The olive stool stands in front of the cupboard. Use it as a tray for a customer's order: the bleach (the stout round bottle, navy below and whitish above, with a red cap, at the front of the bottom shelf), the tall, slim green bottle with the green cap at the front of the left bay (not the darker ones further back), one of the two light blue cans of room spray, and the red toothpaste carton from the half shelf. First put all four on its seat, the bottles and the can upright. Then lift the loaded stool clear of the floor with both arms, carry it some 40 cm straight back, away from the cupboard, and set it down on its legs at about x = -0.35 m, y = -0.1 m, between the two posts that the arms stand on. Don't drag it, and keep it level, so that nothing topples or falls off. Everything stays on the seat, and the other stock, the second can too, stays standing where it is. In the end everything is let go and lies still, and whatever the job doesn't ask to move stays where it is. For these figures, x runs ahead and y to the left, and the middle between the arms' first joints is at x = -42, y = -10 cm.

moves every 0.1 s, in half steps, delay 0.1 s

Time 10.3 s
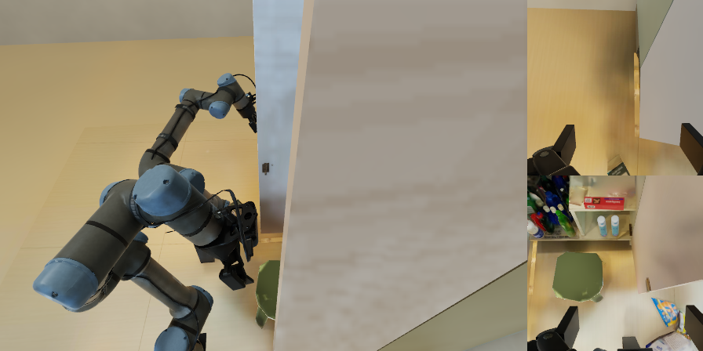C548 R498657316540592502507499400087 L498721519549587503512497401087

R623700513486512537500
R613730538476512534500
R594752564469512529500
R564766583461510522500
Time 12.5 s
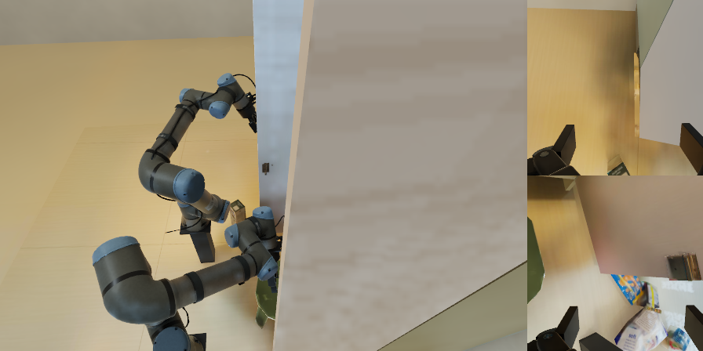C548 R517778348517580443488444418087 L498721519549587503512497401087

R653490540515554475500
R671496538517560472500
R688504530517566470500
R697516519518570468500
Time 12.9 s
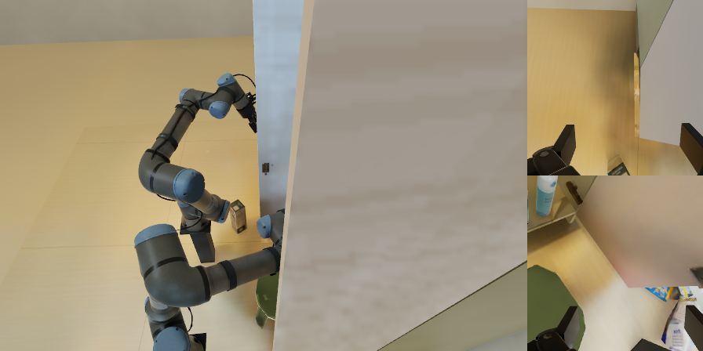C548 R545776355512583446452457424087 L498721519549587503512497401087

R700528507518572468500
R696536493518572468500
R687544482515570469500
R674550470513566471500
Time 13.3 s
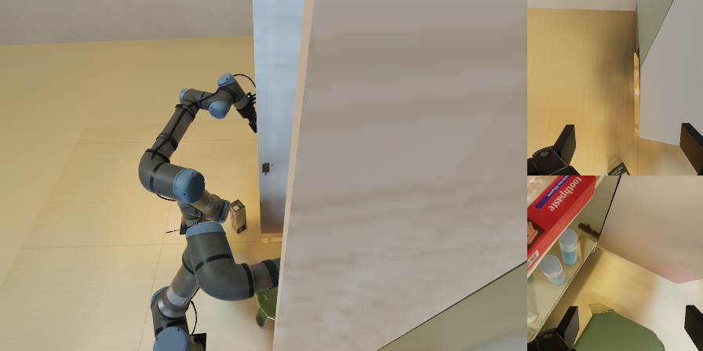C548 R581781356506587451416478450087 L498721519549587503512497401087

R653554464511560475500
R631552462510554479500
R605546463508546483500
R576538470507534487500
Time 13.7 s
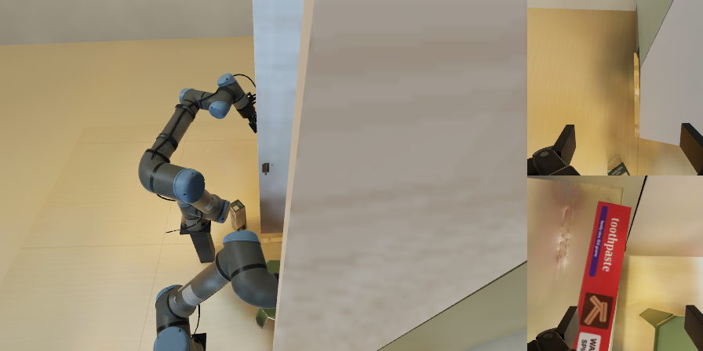C548 R608790350502590456401495484087 L498721519549587503512497401087

R545526479505522492500
R519514490502510496500
R506504497
hold
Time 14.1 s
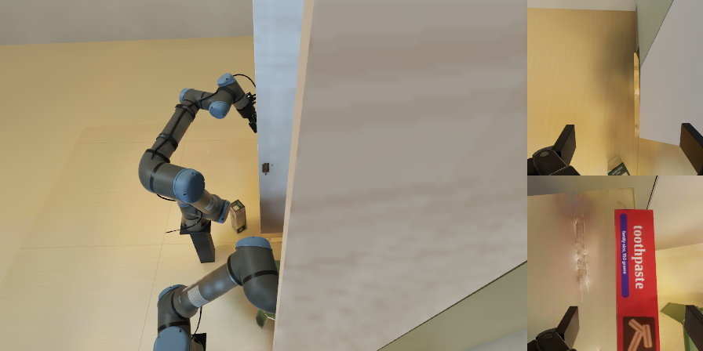C548 R616794346501591458400500497087 L498721519549587503512497401087

hold
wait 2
R497530492
R491582473
R484604462
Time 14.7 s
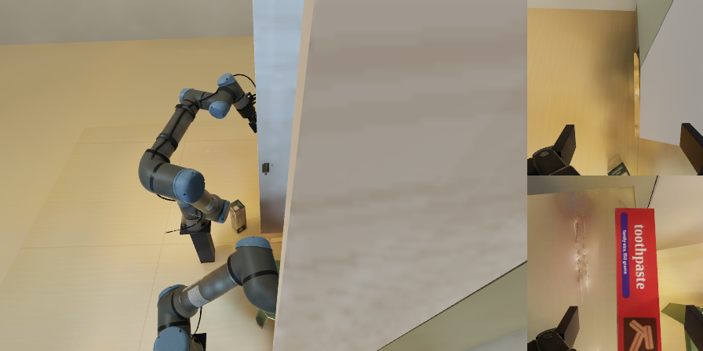C548 R615797345501591458400500497087 L498721519549587503512497401087

R489564473
R495516491
hold
hold
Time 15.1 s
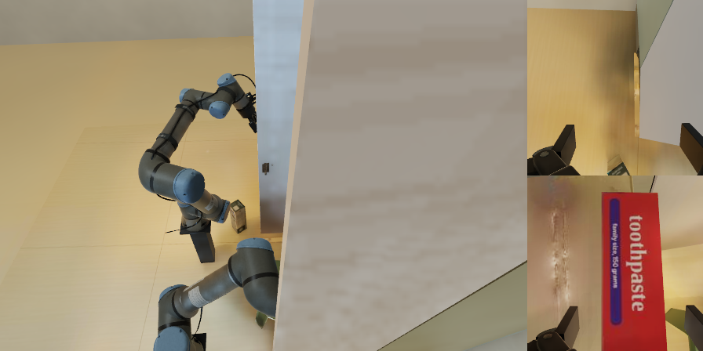C548 R614808341501591458400500497087 L498721519549587503512497401087

hold
hold
hold
R500500500500500500460
R500500500500500500460
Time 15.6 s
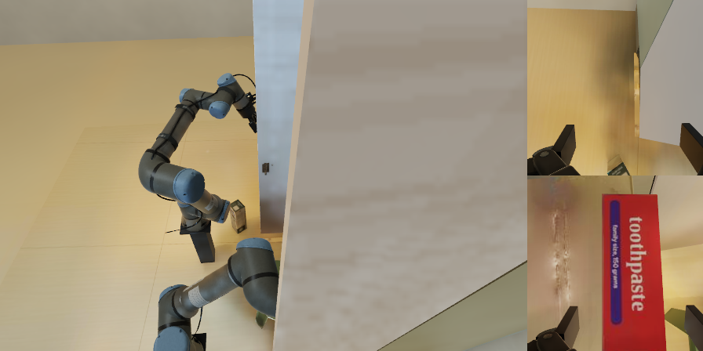C548 R614807341501591458400500497087 L498721519549587503512497401087

R500500500500500500460
R500500500500500500460
R500500500500500500460
R500500500500500500460
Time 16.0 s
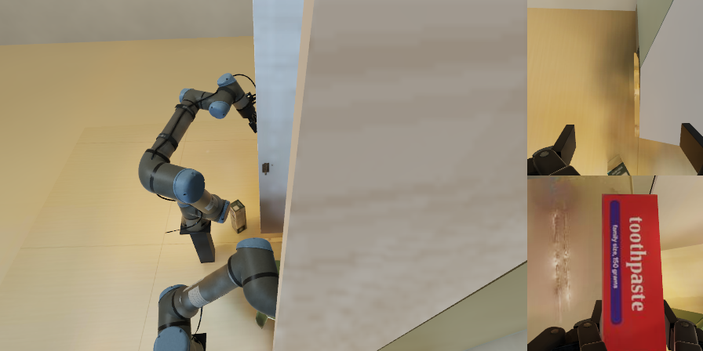C548 R614807341501591458400500497045 L498721519549587503512497401087

R500502500500500500460
R500502500500500500460
R500502500500500500460
R500500500
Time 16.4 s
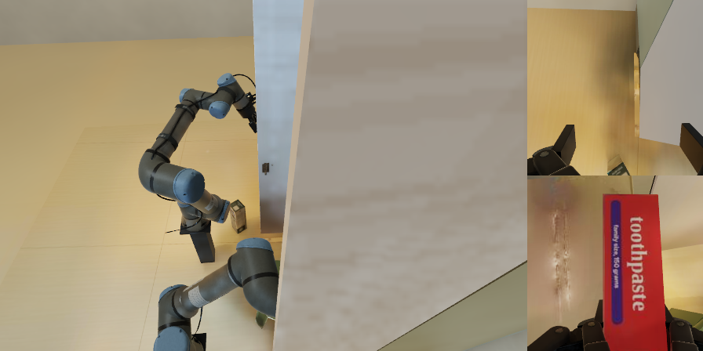C548 R614807341501591458400500497042 L498721519549587503512497401087

R500500500
R500502500
R500502500
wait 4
R497498508500498500490
R485488529502486498490
R466474559502472496490
R443458586505456492490
R423448604503446490490
R402442610503436490490
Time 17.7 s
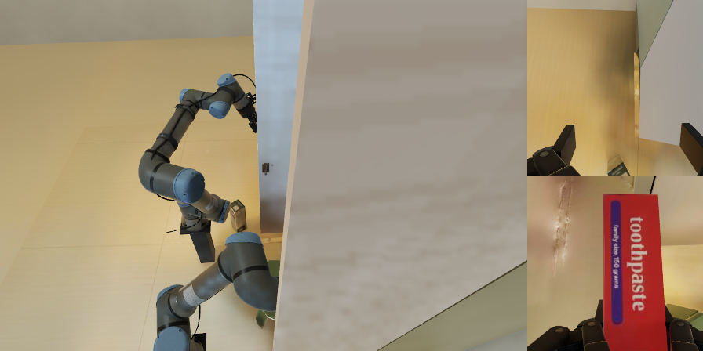C548 R606803352512591461403503478042 L498721519549587503512497401087

R386440613501432488490
R370440605499430488490
R366446592499434486490
R367452574497438486490
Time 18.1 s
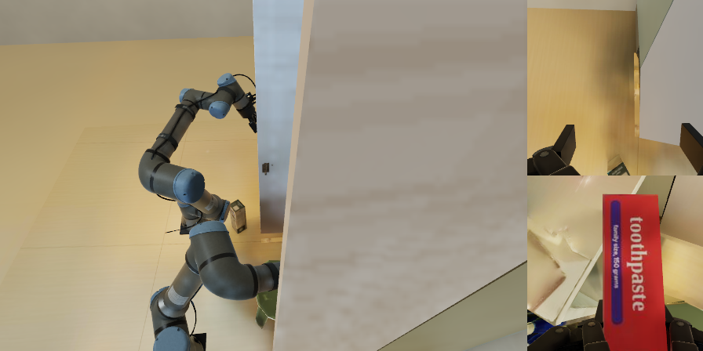C548 R585792372533590471421510440042 L498721519549587503512497401087

R383462556497448486490
R405472540497460490490
R441482524499476494490
R473492511498488498490
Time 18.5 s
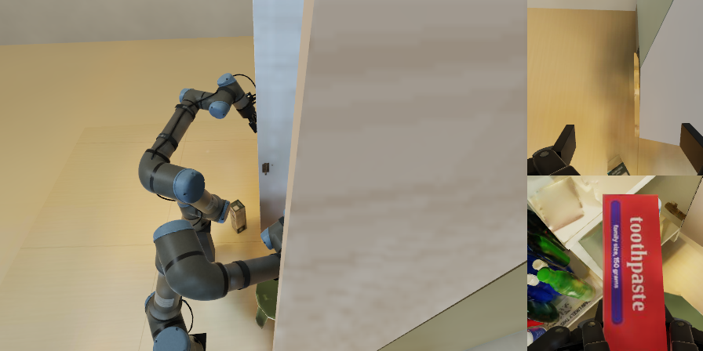C548 R565786382547586482444514418042 L498721519549587503512497401087

R494496503
hold
hold
hold
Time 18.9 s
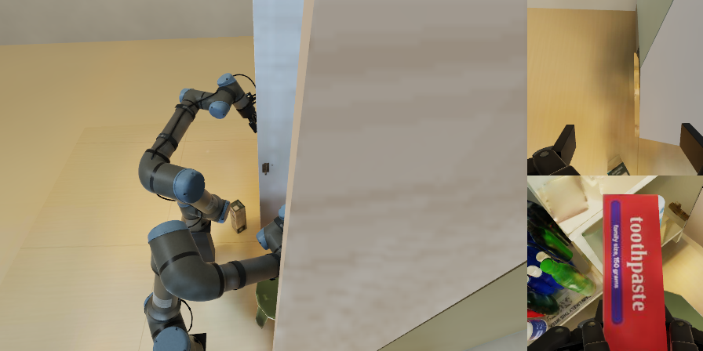C548 R563785382549586483447514416042 L498721519549587503512497401087

R501520510
R502574534498492502490
R497654564495484506490
R479728584493474511490
R454778590493470513490
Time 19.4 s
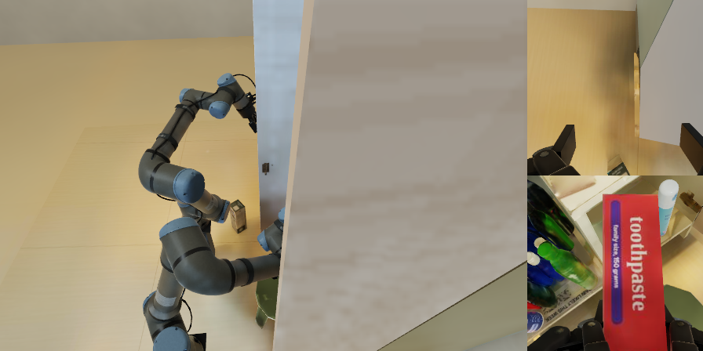C548 R563802390548586485452511413042 L498721519549587503512497401087

R462690558495478510490
R445696546495478510490
R425708540493476509490
R430686533493480509490
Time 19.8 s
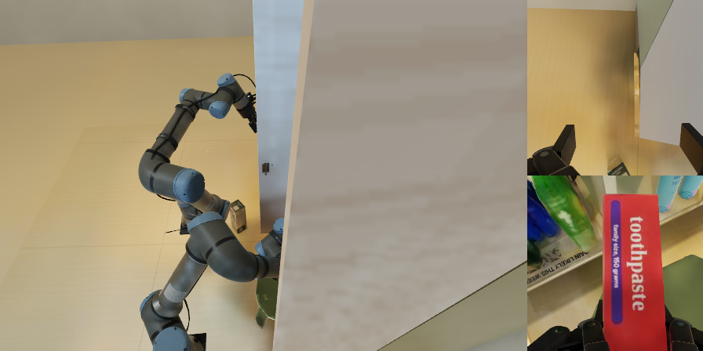C548 R555841401545589489465505406042 L498721519549587503512497401087

R430656519495482508490
R435634509497486506490
R431636507495484506490
R466562500498494502490
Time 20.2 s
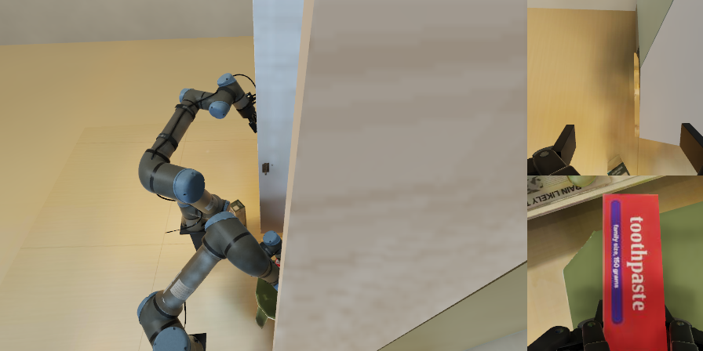C548 R541871405542590491477501403042 L498721519549587503512497401087

R490516499
hold
hold
hold
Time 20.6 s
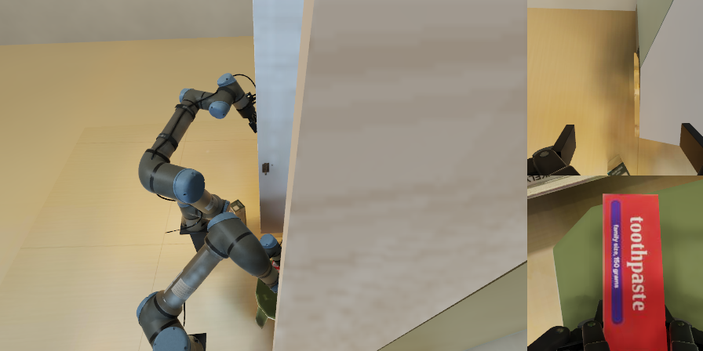C548 R539876405542591491478500402042 L498721519549587503512497401087

R500502500500500500538
R500502500500500500538
R500502500500500500538
R500502500500500500531
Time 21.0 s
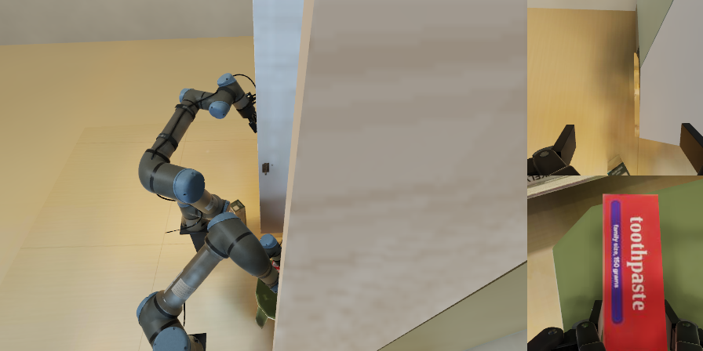C548 R539876405541591491478500402056 L498721519549587503512497401087

R500500500500500500517
hold
hold
hold
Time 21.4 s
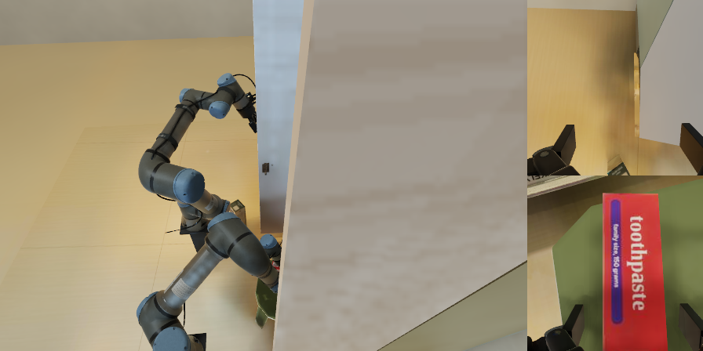C548 R539876405541591491478500402080 L498721519549587503512497401087

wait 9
R521462496507498495500
R556390486520496484500
R571358479524496478500
R546406485516498484500
R515472496505500494500
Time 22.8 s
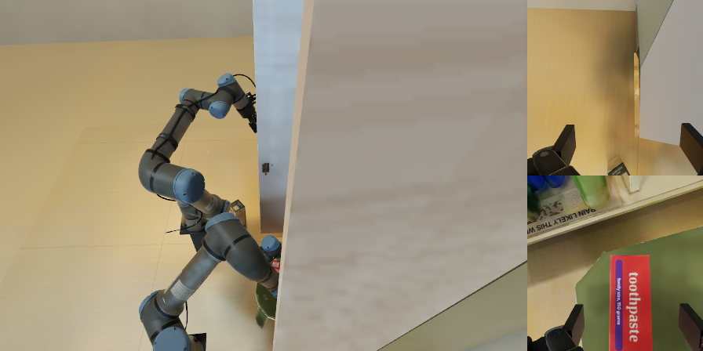C548 R547859403550587501481512403080 L498721519549587503512497401087

hold
hold
hold
hold
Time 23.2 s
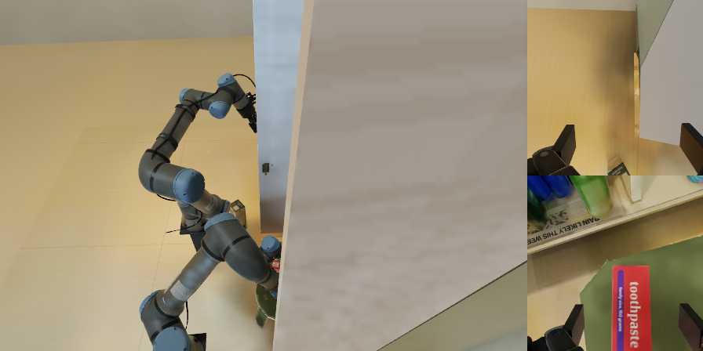C548 R548857402551586502481513403080 L498721519549587503512497401087

R546496481497502492500
R653482426487510468500
R764460341474522443500
R701470368479520455500
R691464325473526455500
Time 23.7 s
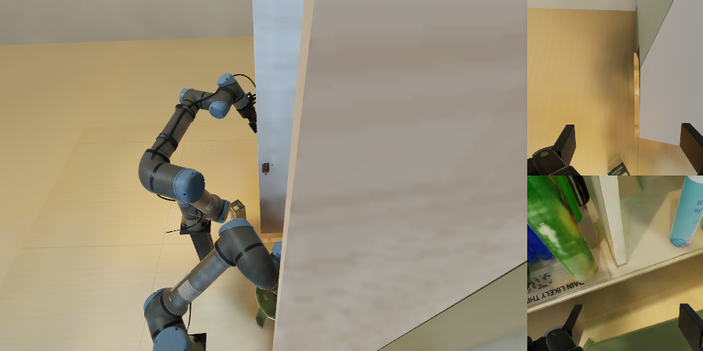C548 R577853386568573490476509403080 L498721519549587503512497401087

R663462306468532458500
R639468328474528465500
R564484394484518482500
R518496462494506495500
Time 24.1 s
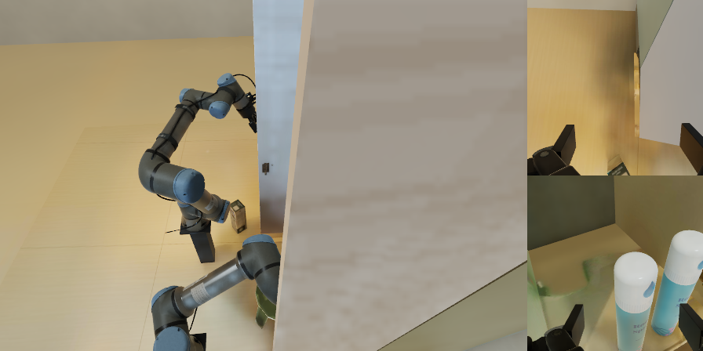C548 R604847357579553467461501408080 L498721519549587503512497401087

R517496470494504495500
hold
hold
hold
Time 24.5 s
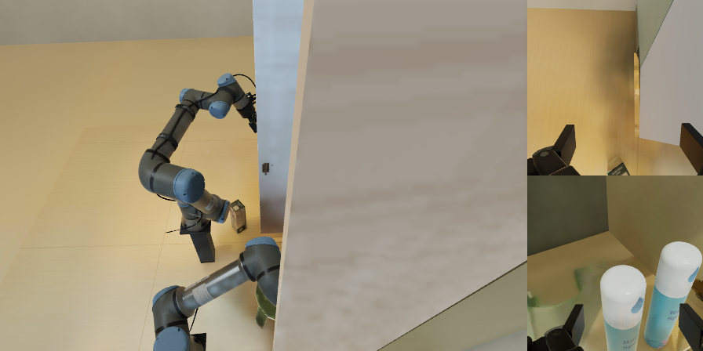C548 R606846353579550465459500409080 L498721519549587503512497401087

hold
R523516494
R568544481
R587556473
R558538480
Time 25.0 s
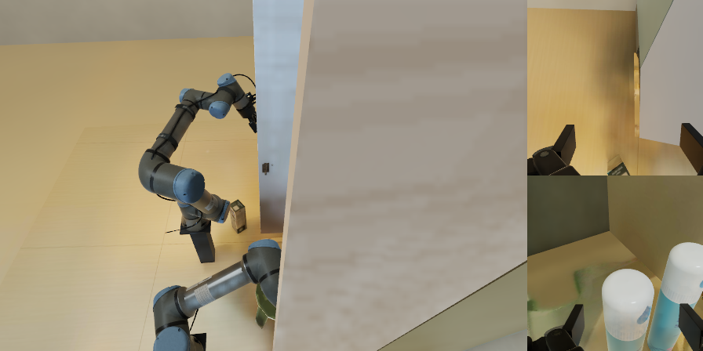C548 R613851351579550465459500409080 L498721519549587503512497401087

R517512494
hold
hold
hold
R500500500500500500460
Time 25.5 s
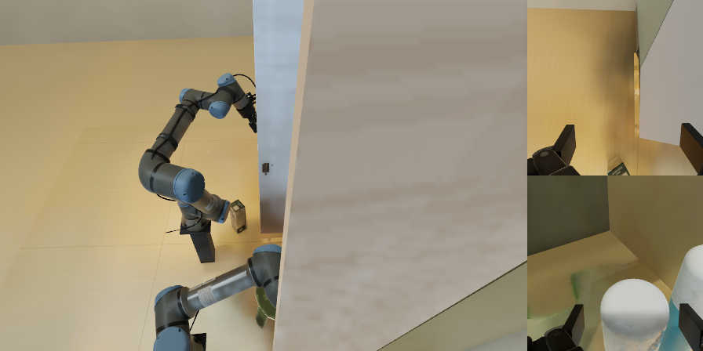C548 R618854349579550465459500409080 L498721519549587503512497401087

R500500500500500500460
R500500500500500500460
R500500500500500500460
R500500500500500500460
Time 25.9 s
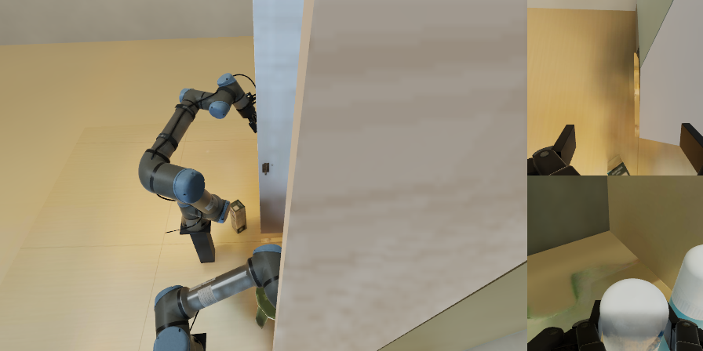C548 R618854349579550465459500409049 L498721519549587503512497401087

R500500500500500500460
R500500500500500500460
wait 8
R491494505
R472478517498498498490
R440454532498496498490
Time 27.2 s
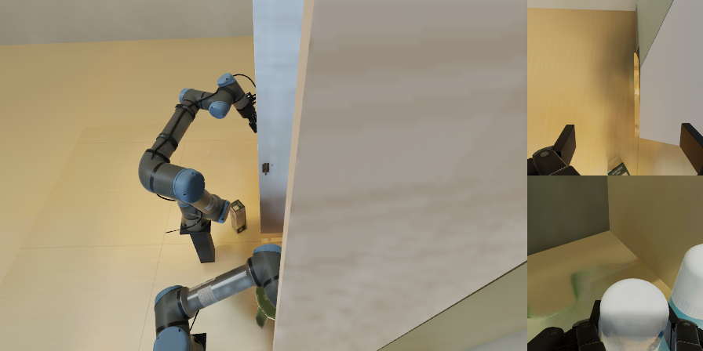C548 R617854350579550465459499409049 L498721519549587503512497401087

R409428547496492496490
R378408553495490493490
R354394553495488491490
R332384547495488491490
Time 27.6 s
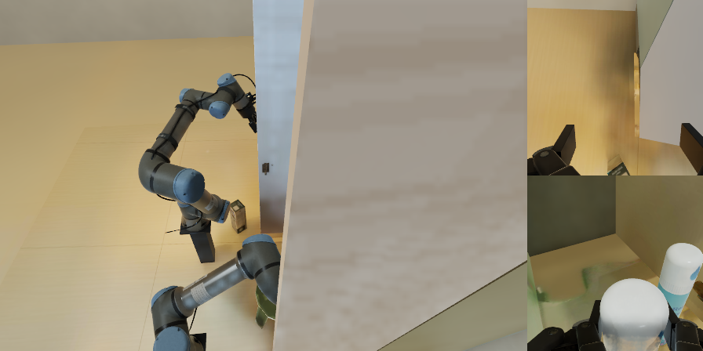C548 R599841358582547467464498407049 L498721519549587503512497401087

R319380535495486491490
R311382522493486491490
R313386504495486491490
R322394493495488491490
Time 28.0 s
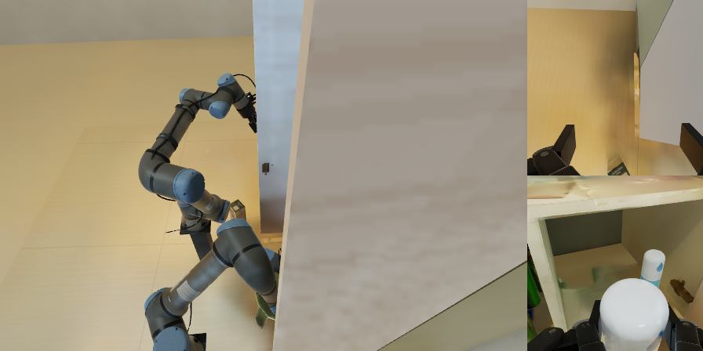C548 R566821364587542473472496404049 L498721519549587503512497401087

R341406481497490492490
R366424478497492494490
R398442477498492496490
R437464485
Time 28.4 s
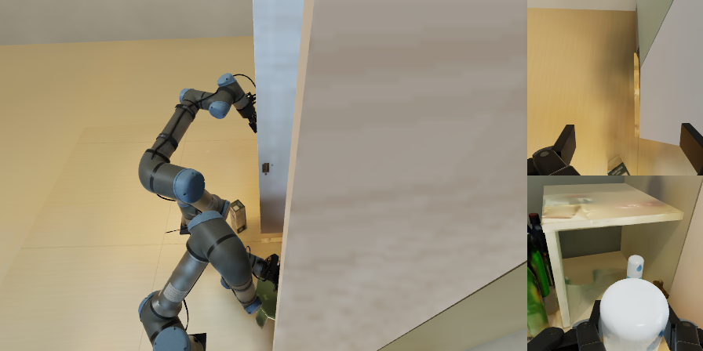C548 R538805361590537478478495403049 L498721519549587503512497401087

R473482491
R494494499
hold
hold
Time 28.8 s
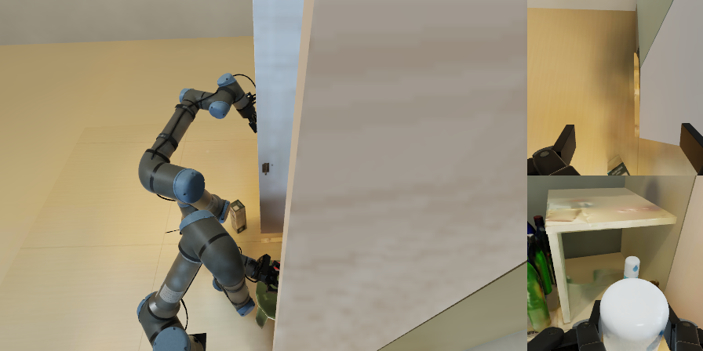C548 R532801359591537479480495402049 L498721519549587503512497401087

hold
R494538503504498504490
R473626507508494515490
R445706506513492526490
R440692498514494524490
R462602496507498513490
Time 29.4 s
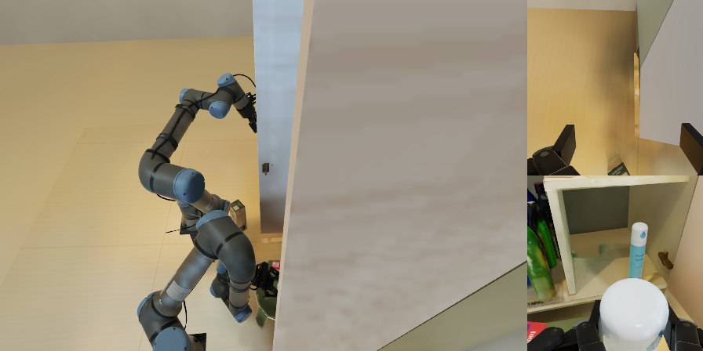C548 R527824360587546485483498401049 L498721519549587503512497401087

R488528499
hold
hold
hold
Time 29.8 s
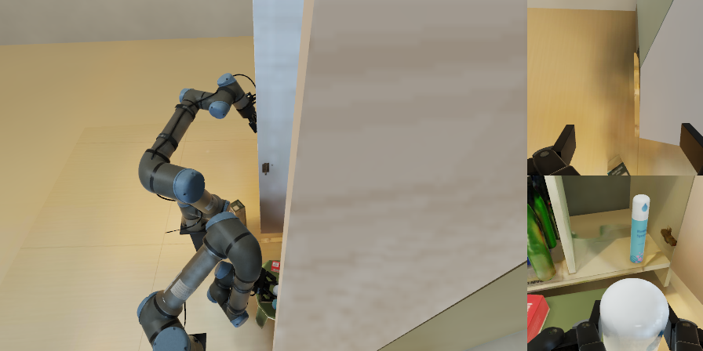C548 R524832360586550486484500401049 L498721519549587503512497401087

R500500500500500502523
R500500500500500502523
R500502500500500500523
R500500498500500500518
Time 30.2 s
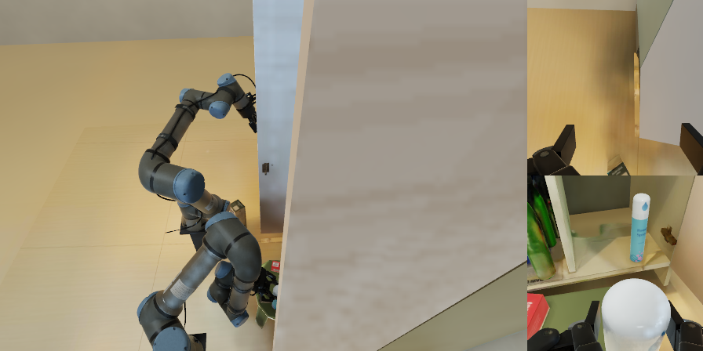C548 R524833360585550486484499401061 L498721519549587503512497401087

hold
hold
hold
hold
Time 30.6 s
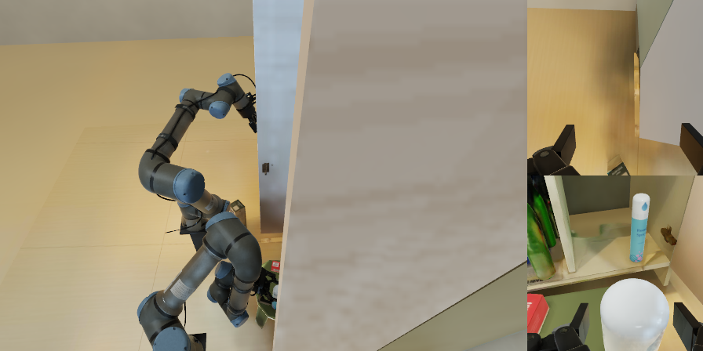C548 R524833360585550486484499401072 L498721519549587503512497401087

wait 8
R506484501498500498500
R522442498488502495500
R539390492477504492500
R544352487469508491500
R534350483471508491500
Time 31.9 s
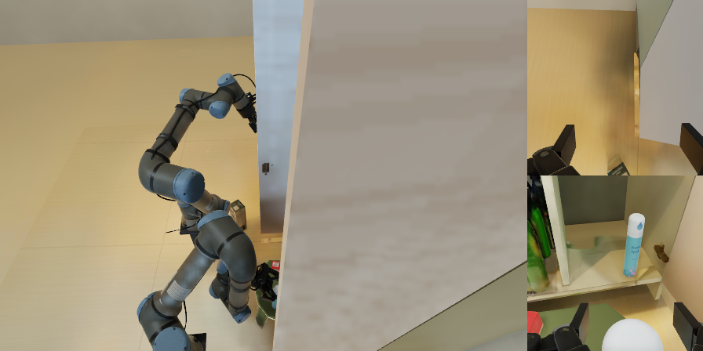C548 R528820359587546480482491402072 L498721519549587503512497401087

R520388486481506494500
R509446493490502497500
R502488498
hold
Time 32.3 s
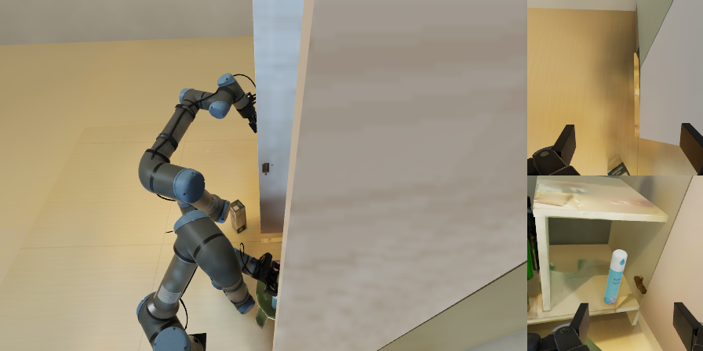C548 R531802357587540473479481404072 L498721519549587503512497401087

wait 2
R505506507500498502500
R521516526500494504500
R546532557499488510500
R571548590499482514500
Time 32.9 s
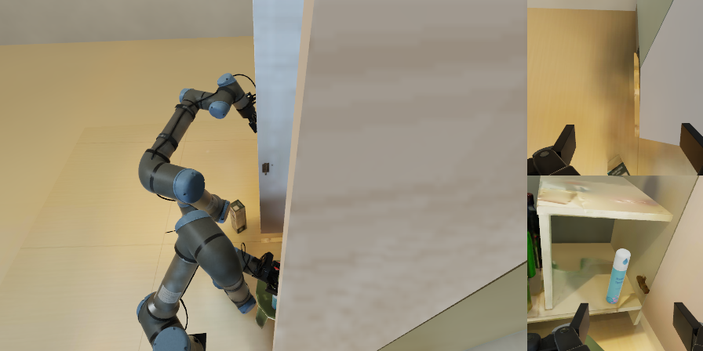C548 R534804360587541474481480404072 L498721519549587503512497401087

R588562616496476520500
R602572636496470522500
R613580653497466524500
R619582663499462526500
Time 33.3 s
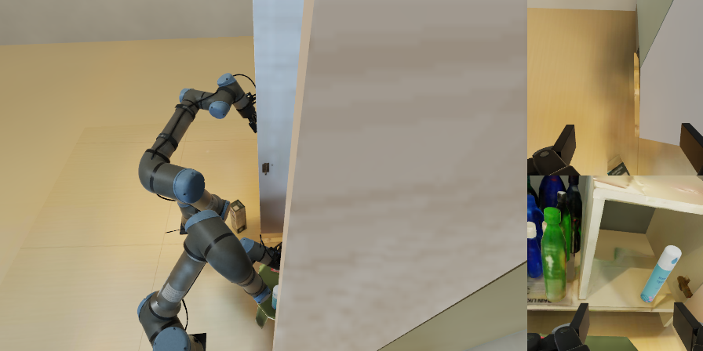C548 R550815381585551487499477403072 L498721519549587503512497401087

R621582672499458526500
R618576673499456526500
R612572673501454526500
R603562668501454524500
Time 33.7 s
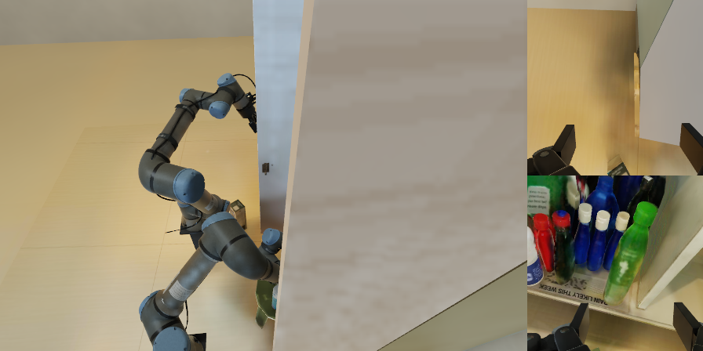C548 R572830412576565508529479407072 L498721519549587503512497401087

R592554657504454523500
R581544645506456521500
R571534630508458521500
R558522615508462517500
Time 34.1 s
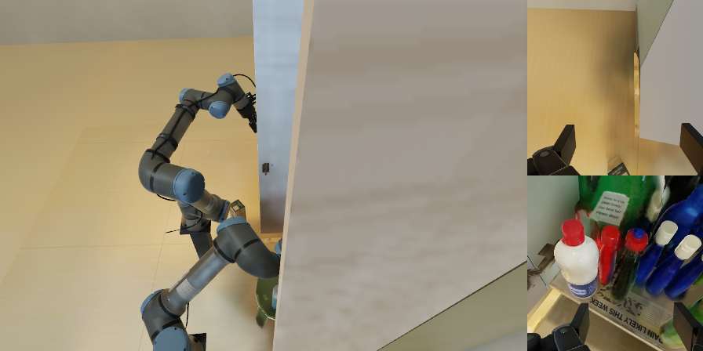C548 R588839441560574530556487418072 L498721519549587503512497401087

R546514597509466513500
R536508582507470511500
R527504563507476509500
R519502546505482507500
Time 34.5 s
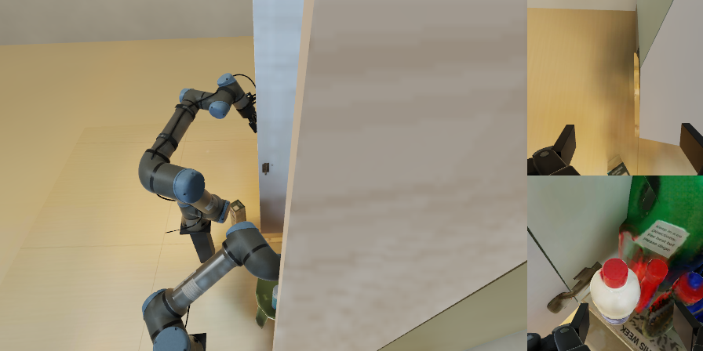C548 R597841458546577545573497432072 L498721519549587503512497401087

R509502525504490504500
R503502510502494502500
hold
hold
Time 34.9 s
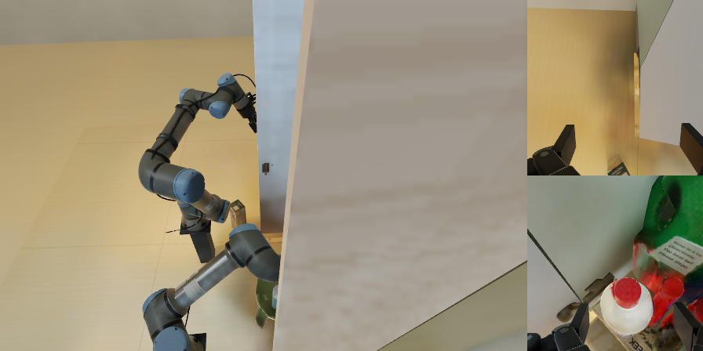C548 R599841463541576550578500437072 L498721519549587503512497401087

hold
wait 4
R509514511
R527546531
R539574548
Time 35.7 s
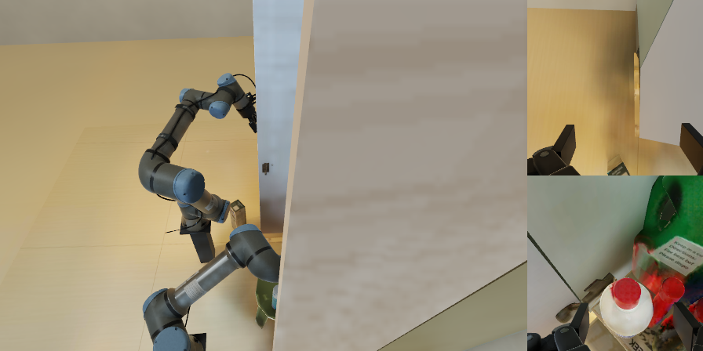C548 R600843464540576550578500437072 L498721519549587503512497401087

R531570546
R514538524
R501510506
hold
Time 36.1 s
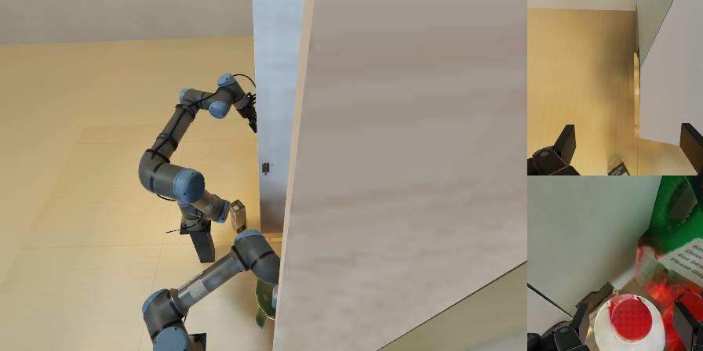C548 R604853470540576550578500437072 L498721519549587503512497401087

hold
R502496502
R502496502
R500496502
hold
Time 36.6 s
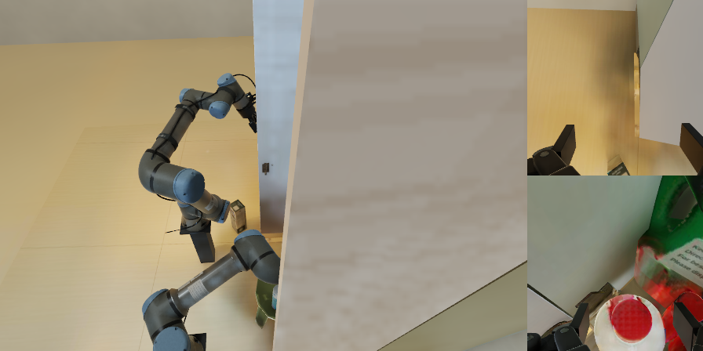C548 R605853470540576550578500437072 L498721519549587503512497401087

hold
hold
hold
R500498500500500500460
